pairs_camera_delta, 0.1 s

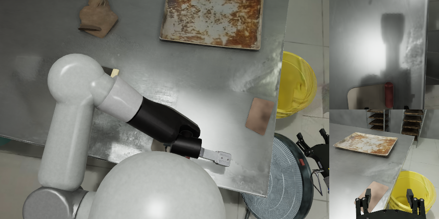R 477 84 811, -16 -84 52, 98 -17 4, 69. L 55 166 955, -1 26 97, -22 94 -25, 68. Camera 1009, 0 -27 -96

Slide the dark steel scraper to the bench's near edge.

L: position x=-30 y=-37 z=-2 rotation rx=+3.6 ry=-0.1 rz=+0.1 grip=+1
